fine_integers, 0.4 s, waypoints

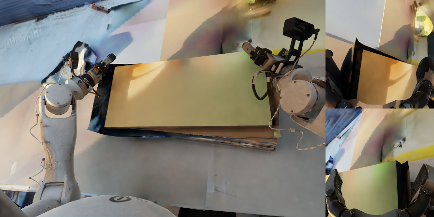R 596 -233 154, 87 37 -32, 9 -76 -64, 120. L 586 306 151, 83 -31 -46, 14 -69 71, 120. Camera 152 -192 754, 36 36 -86, 13 -93 -33
59617,-23296,15439,-21069,3650,-12967,12020,58644,30566,15090,21630,6423,10931,12020

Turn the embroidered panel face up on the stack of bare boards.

59557,-21496,14485,-21090,3619,-12921,12020,58718,29015,14106,21680,6421,10903,12020
